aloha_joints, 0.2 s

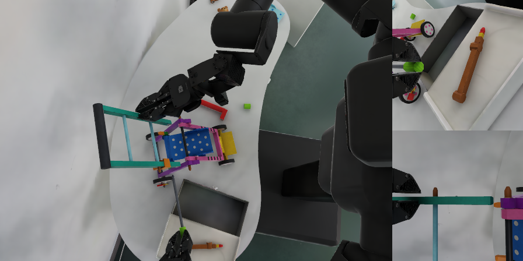R joints -70 -50 69 -128 75 -26 58, 503 -2 331, 78 39 -49, -43 90 5, 12. L joints 39 150 -19 -111 -83 21 41, 341 284 166, -5 -57 -82, 86 39 -32, 18. Camera 329 160 963, 5 -23 -97, -98 -21 0
[0.684, 2.615, -0.330, -1.940, -1.455, 0.368, 0.709, 0.16, -1.214, -0.874, 1.202, -2.242, 1.303, -0.452, 1.020, 0.11]

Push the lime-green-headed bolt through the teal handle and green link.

[0.679, 2.613, -0.332, -1.942, -1.455, 0.370, 0.711, 0.00, -1.194, -0.849, 1.228, -2.220, 1.353, -0.435, 1.031, 0.00]
